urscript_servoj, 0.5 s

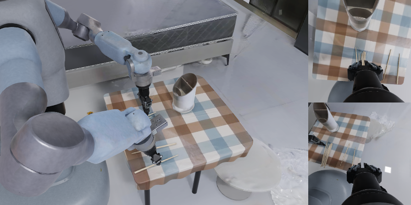R joints 33 6 -102 120 101 -29 26, 343 -320 141, 30 13 -95, 22 -97 -6, 15. L joints 13 -66 44 -87 -135 22 -78, 418 18 59, 4 -8 -100, 12 -99 8, 14. Camera 121 -862 977, 26 69 -67, 93 -36 0
servoj([0.5737, 0.0979, -1.7741, 2.0903, 1.7595, -0.5075, 0.4493]) # right
rq_move(217) # right
servoj([0.2271, -1.1538, 0.7677, -1.5167, -2.3568, 0.3879, -1.3562]) # left
rq_move(220) # left

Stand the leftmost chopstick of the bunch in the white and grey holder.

servoj([0.5910, -0.0284, -1.7697, 2.1481, 1.6091, -0.5266, 0.4067]) # right
servoj([0.1538, -1.1380, 0.8618, -1.4450, -2.4155, 0.3731, -1.3150]) # left
rq_move(219) # left
